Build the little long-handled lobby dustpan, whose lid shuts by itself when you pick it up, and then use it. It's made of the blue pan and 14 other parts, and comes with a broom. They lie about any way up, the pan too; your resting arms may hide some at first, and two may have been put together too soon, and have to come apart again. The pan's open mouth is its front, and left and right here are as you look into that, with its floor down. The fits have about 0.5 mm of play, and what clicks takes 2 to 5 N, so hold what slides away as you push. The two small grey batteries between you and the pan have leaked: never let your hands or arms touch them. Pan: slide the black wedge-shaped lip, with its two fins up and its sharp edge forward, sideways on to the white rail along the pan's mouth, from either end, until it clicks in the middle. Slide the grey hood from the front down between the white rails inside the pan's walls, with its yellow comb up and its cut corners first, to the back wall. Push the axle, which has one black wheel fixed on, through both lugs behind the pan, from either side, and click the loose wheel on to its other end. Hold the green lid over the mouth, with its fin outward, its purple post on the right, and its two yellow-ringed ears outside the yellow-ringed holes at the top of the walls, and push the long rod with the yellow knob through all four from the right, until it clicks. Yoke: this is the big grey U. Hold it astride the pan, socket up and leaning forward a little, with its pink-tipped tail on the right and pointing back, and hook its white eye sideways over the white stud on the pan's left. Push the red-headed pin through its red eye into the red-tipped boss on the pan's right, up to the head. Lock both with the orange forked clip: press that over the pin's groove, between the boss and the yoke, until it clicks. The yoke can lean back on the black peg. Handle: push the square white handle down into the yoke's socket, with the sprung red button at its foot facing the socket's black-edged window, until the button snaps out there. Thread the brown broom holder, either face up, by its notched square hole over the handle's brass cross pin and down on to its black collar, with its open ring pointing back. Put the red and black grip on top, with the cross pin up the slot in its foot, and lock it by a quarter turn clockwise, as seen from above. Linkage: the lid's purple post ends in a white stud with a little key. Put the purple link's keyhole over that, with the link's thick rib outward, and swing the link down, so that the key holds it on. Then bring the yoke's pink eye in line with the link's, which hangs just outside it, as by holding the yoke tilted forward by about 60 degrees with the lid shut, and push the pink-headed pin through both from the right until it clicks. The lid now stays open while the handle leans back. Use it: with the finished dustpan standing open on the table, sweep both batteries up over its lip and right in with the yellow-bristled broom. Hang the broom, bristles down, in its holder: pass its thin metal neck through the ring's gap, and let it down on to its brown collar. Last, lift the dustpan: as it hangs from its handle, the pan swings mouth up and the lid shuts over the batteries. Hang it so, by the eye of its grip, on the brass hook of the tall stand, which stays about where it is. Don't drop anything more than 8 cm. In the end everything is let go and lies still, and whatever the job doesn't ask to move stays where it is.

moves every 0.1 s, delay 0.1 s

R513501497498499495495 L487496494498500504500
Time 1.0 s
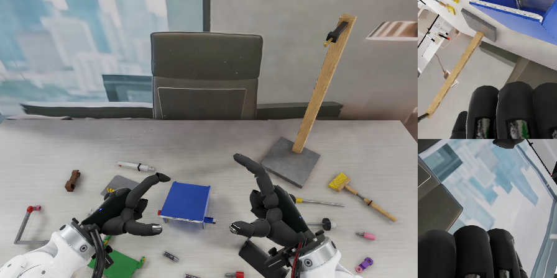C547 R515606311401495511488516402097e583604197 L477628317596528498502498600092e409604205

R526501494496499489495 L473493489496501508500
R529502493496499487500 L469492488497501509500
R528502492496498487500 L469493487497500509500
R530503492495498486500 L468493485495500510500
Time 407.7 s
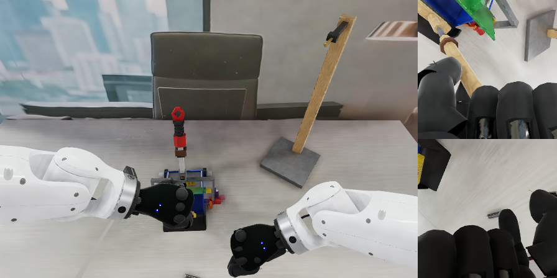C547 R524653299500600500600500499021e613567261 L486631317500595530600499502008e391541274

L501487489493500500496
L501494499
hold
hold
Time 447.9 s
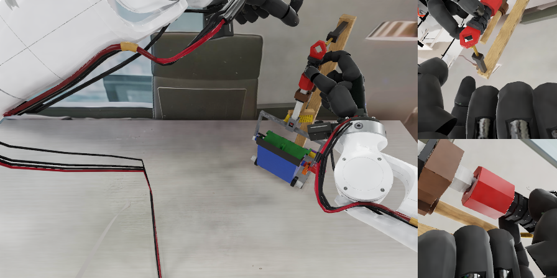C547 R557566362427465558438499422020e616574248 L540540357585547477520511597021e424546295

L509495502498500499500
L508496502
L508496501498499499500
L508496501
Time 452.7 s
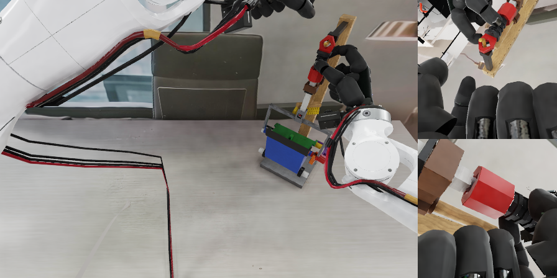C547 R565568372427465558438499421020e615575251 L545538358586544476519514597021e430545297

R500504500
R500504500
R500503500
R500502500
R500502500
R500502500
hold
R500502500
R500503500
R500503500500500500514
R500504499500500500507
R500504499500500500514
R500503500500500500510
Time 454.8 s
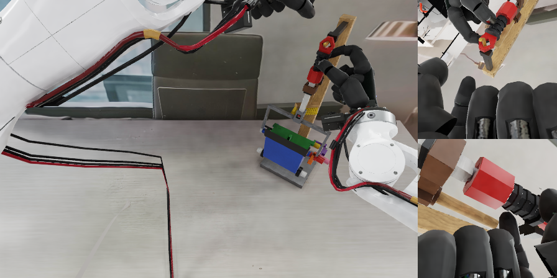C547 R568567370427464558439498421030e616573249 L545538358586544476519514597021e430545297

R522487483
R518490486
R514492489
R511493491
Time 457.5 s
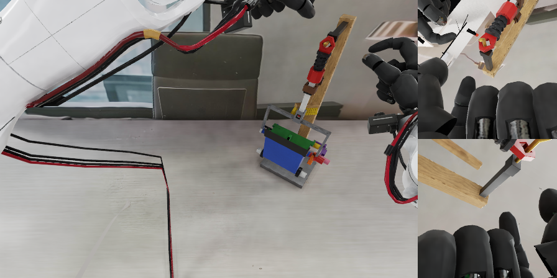C547 R581559359427465558438499421030e624558237 L545538358586544476519514597021e430545297

done
